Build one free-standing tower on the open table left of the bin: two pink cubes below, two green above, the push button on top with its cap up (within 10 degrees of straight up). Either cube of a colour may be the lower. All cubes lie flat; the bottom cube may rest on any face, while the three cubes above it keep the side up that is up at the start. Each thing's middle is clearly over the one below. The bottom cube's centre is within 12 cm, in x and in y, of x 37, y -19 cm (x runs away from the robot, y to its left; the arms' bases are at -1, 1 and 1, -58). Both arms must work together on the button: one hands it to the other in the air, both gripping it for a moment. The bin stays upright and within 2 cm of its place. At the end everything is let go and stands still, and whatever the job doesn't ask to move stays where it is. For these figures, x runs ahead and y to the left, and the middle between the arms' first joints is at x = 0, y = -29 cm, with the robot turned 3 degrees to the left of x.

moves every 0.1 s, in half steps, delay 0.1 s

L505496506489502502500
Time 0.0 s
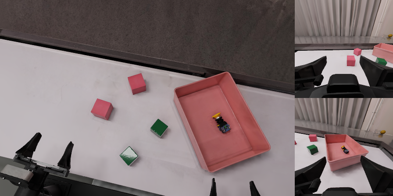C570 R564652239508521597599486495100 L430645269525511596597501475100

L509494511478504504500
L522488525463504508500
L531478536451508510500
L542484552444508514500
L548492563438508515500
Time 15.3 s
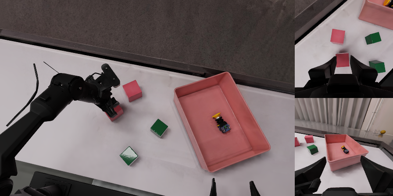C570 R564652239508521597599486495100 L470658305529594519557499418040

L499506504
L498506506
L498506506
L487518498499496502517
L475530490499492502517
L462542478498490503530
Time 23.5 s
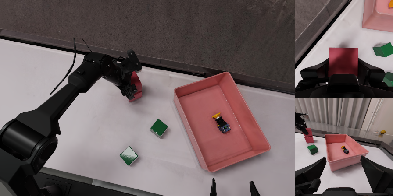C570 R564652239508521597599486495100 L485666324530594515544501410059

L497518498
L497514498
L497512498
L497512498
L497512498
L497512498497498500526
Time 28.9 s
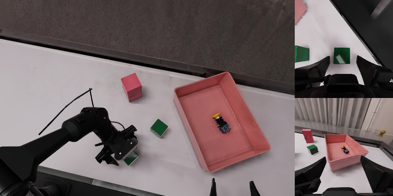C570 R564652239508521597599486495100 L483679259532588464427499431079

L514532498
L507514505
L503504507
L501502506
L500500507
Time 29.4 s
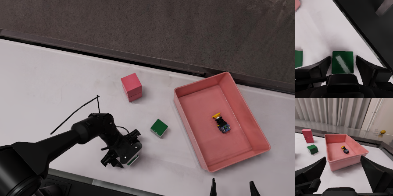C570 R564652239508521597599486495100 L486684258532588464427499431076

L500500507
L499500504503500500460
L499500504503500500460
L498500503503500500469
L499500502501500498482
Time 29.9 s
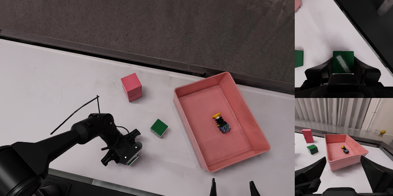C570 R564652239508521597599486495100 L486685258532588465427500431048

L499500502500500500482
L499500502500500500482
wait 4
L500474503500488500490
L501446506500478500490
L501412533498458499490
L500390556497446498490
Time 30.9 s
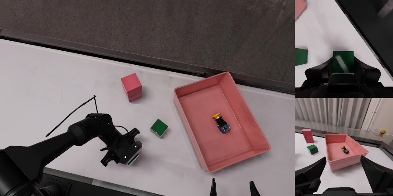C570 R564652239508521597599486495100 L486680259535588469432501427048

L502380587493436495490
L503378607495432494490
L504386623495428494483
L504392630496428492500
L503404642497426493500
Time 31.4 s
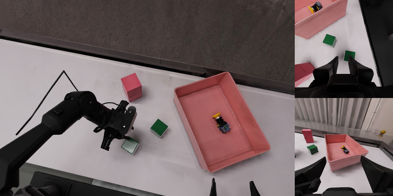C570 R564652239508521597599486495100 L486658279548587486471501404030

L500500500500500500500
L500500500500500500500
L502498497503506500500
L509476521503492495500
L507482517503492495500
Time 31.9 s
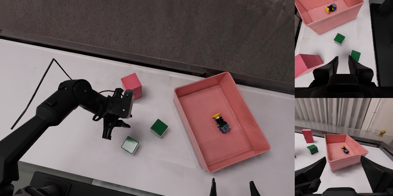C570 R564652239508521597599486495100 L486654285549587490482499402030

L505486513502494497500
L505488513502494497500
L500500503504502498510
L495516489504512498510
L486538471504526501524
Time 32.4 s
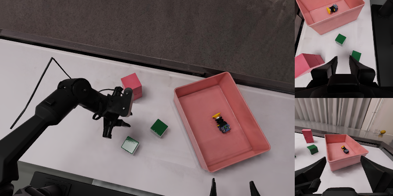C570 R564652239508521597599486495100 L485654286549587491482499402037

L478554458506536502519
L480554456507538500523
L483552458507536500515
L490540469506528499513
L493530475504520498507
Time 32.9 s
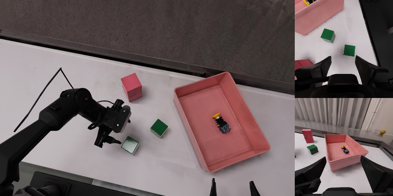C570 R564652239508521597599486495100 L481664278544588482460501408074

L499518484502512497500
L502512490501506498500
L505506493
L503504495
L503504495
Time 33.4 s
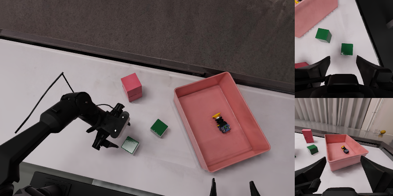C570 R564652239508521597599486495100 L480667276543588481454503411079

L505504493
L503504495
L502502497
hold
hold
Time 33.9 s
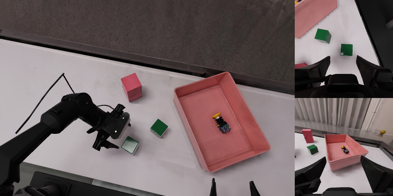C570 R564652239508521597599486495100 L480667275543588480454503411079

L506524487499504502500
L512548476496508502500
L521574471496510502500
L527586468496508502500
L527576475
L525562481
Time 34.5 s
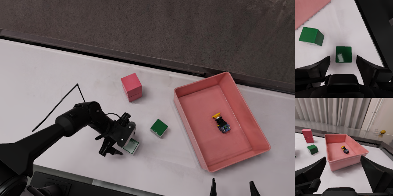C570 R564652239508521597599486495100 L484679270541588476450500414079

L516534492
L506514495
L500502497
L498500496
L495500497
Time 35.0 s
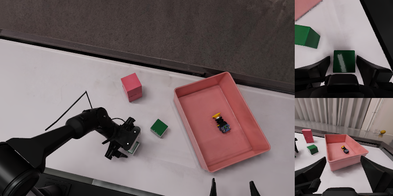C570 R564652239508521597599486495100 L486685269541588477450501413079

L495500497
L497500498499502502460
L497500498499502502460
L497500498499502502466
L498500496499502502482
L498500496499502502482
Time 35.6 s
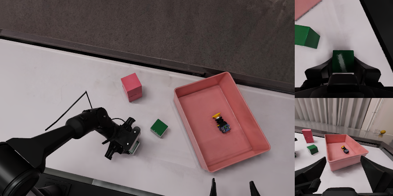C570 R564652239508521597599486495100 L486685269541588477450501414048

L497500498499502502482
hold
hold
hold
hold
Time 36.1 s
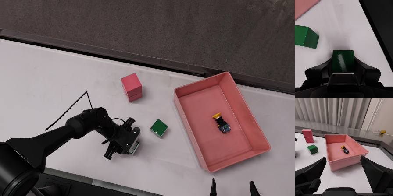C570 R564652239508521597599486495100 L486685268540588476449500414048

hold
L500472503500488500490
L501444506500480500490
L502402536501462498490
L506374565501450496490
L507362601502440494490
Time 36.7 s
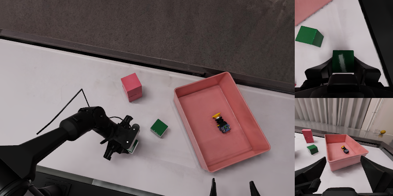C570 R564652239508521597599486495100 L486676270541589480459498409048

L505362621503436495490
L504372637503434495490
L502378646505432493490
L504404662504432491490
L504428672504430491490
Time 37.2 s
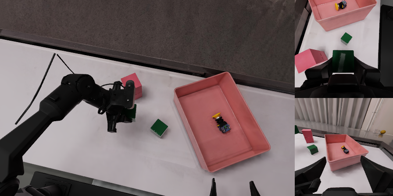C570 R564652239508521597599486495100 L486652295546589498499498400048

L505458663507434490490
L506474648510440492490
L506492607512452494490
L505500572515462493490
L507486549519476491490
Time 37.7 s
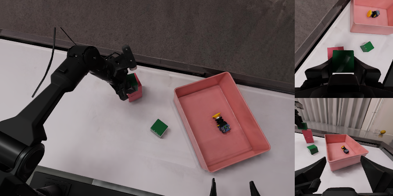C570 R564652239508521597599486495100 L485653318540591510536494407048

L510472539520486489490
L507468532519490491490
L508466530519492491490
L508466530519492491490
L508466530519492491490
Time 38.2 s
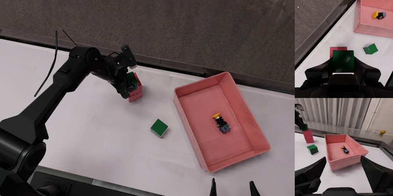C570 R564652239508521597599486495100 L485654320540591513541495409048

L506468526517494493490
L506472519515496493490
L504478512511498495490
L503486507505498496490
L500492503
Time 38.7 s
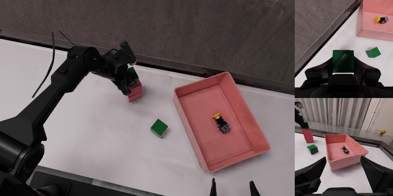C570 R564652239508521597599486495100 L486651323542589520544500410048

hold
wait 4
L503510500
L504520501
L502524501
L502526501
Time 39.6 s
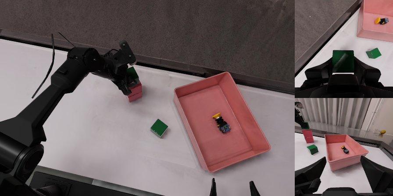C570 R564652239508521597599486495100 L486652324542588521545500411048

L500520500
L500514500
L500510500
L500510500
L500510500
L500510500
L500510500499502502526
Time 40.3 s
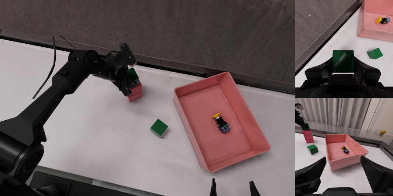C570 R564652239508521597599486495100 L486654324543588522545500411048

L500510500499502502526
L500508500499502502518
L500506500
hold
hold
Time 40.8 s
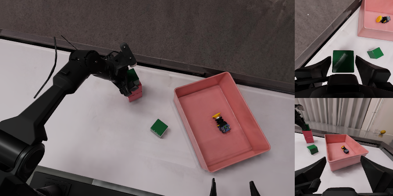C570 R564652239508521597599486495100 L486655324542588521544500410073

hold
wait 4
L489478495
L479456488501500498500
L466418479502498494500
L455384478504496491500
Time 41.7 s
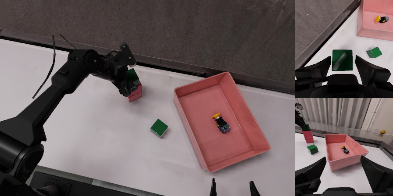C570 R564652239508521597599486495100 L485652323543588520544500410073

L480378459504488488500
L511384439505480486500
L548426407499474492500
L572466384494476501500
L580516380490474508500
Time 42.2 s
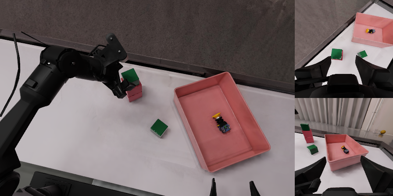C570 R564652239508521597599486495100 L486630311546585527552500414073

L577546388491470509500
L565580408495468507500
L557602425499468504500
L545622446503470502505
L539630459506472499505
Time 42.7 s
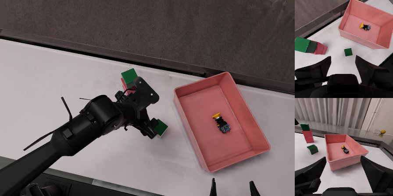C570 R564652239508521597599486495100 L501643286535589528566497425074

L531624473508478499500
L528616481507482500500
L521586491507488500500
L516564494507492500500
L509538501507498500500
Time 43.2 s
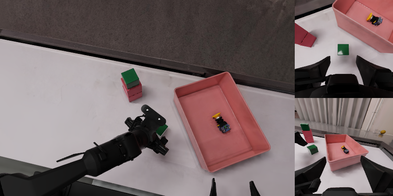C570 R564652239508521597599486495100 L506665278530589533578497437078

L504520505508502503500
L501512508508504503500
L500510507508506503500
L500510507507506505500
L500510507507506505500
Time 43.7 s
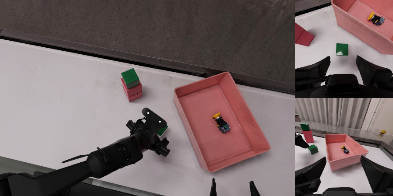C570 R564652239508521597599486495100 L507668278530589535579497438078

L498508506505504503500
L499504504
hold
hold
hold
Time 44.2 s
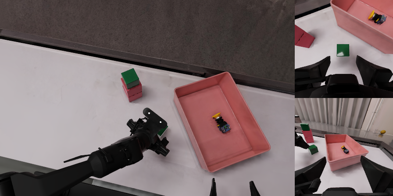C570 R564652239508521597599486495100 L507669279530588536577500437078

hold
L507520507
L514540515500498500500
L522560525
L526570533
L524558532
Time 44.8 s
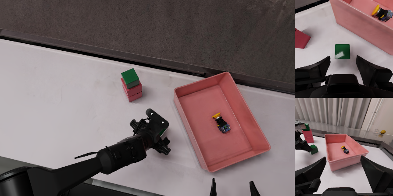C570 R564652239508521597599486495100 L509677280529589536577501437078

L523542531
L515514523503496495500
L510498517503496495500
L505488513
L505486511
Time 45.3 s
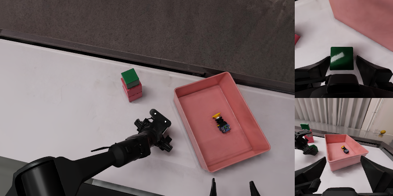C570 R564652239508521597599486495100 L512686283528589536577501437078

L503486510
L504486508
L501488508500498497460
L501490506498498499460
L499494502498498499467
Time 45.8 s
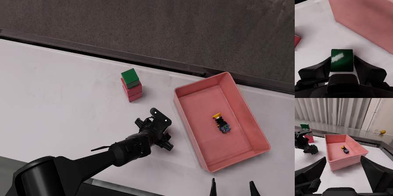C570 R564652239508521597599486495100 L512685285529588537578500437056

L498496499500500500482
L498498499500500500481
L498498499500500500481
hold
hold
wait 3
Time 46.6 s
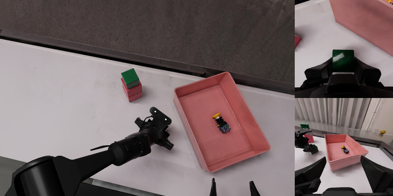C570 R564652239508521597599486495100 L512684285530588537578499438049

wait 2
L497478500
L496452502
L488414514502498501490
L486386527
L474370543501496498490
L466366555500496500490
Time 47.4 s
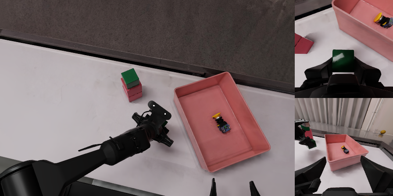C570 R564652239508521597599486495100 L510670287528588537579501439049

L459366562500496500490
L457368565500496500490
L453376574
L447382582503496500490
L438410595
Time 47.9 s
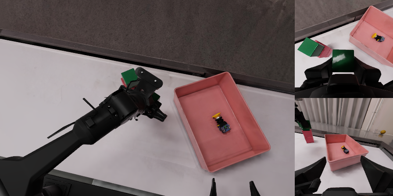C570 R564652239508521597599486495100 L501643301527588538581500442049

L432438606504498498490
L439484604501498498490
L449514594
L475532560498500499490
L493538534
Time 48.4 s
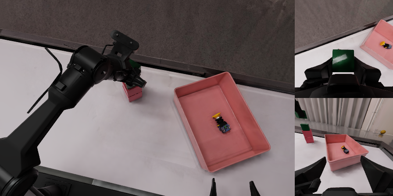C570 R564652239508521597599486495100 L486634321525588540583501444049

L506524519
L515512513
L517504510502500494490
L516502512502500494490
L515502510502500494490
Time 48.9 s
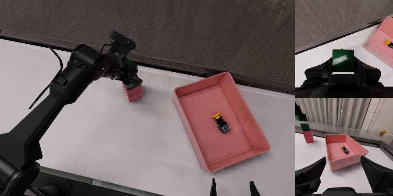C570 R564652239508521597599486495100 L484638323524589538583502444049

L516500509502500494490
L513496509503500495490
L510494507
L507496505
L503496502
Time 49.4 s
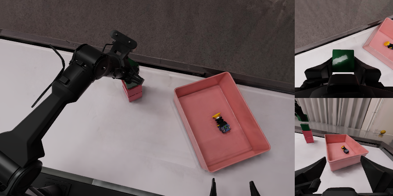C570 R564652239508521597599486495100 L486638324526588539583501444049

hold
hold
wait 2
L498512496
L496522495
L496526495
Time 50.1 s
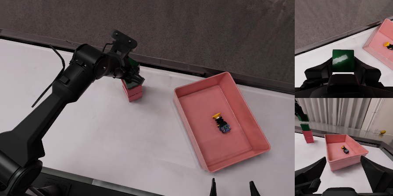C570 R564652239508521597599486495100 L486639324526588539583501444049

L498522496
L498510496
L498502496
L498498496
L497498493
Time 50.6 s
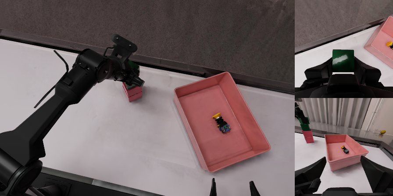C570 R564652239508521597599486495100 L486643324526588539583500444049

L497498493
L497498493
L498498496500500500525
L500498497500500500525
L500498497500500500518
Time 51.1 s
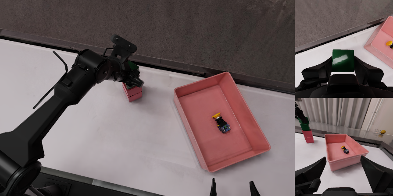C570 R564652239508521597599486495100 L485643324526588539583500444063

hold
hold
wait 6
R501490506491498496500 L492478490
R500480510481498492500 L485456480501500498500
R502462528466496486491 L478420455505506493500
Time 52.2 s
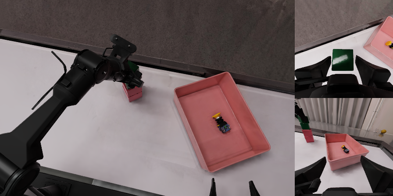C570 R564654239508525597599486496100 L485641323526588540583500444073

R505434545459494481491 L476390437508512489500
R509426570454490475489 L491400413513526478500
R511434589451488473492 L504422397518540471500
R514456608448486470490 L517454389519548462500
R518474620446486472493 L528470390521548456500
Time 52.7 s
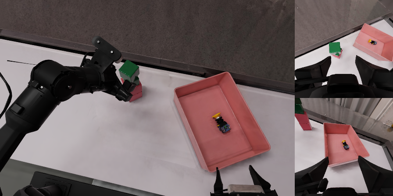C570 R565648249507556582597475508083 L483622306545579541572495431073

R518500630446484472490 L534482389519548449495
R520520634445484474492 L537488389515546447495
R521542630448484473490 L540490388509544445500
R520558621450484474493 L541490387504544442500
R520556597459484478493 L538492394499540446500
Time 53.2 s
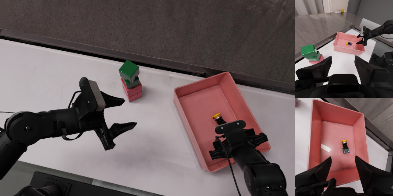C570 R568657276510585552590470531067 L488618279580553528541486410069

R519548577467486481500 L535492402494536449500
R518526552476490485500 L531492421489530460500
R515508535483492486500 L527490438486526468500
R512484518492496490500 L523490457486522478500
R511466508499498492500 L520492472486516485500
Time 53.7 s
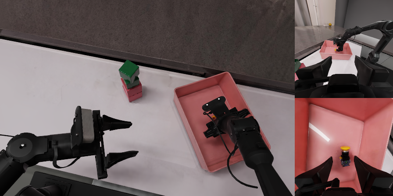C570 R569673289514594533585472545062 L492618265593532516523482404069

R512456501502498494500 L518494481486514488500
R511454498502498494500 L516494484485512490500
R511454498502498494500 L515496486485512490500
R511454498502500494500 L515496486485512490500
R510460497502500494500 L514498488487512491500
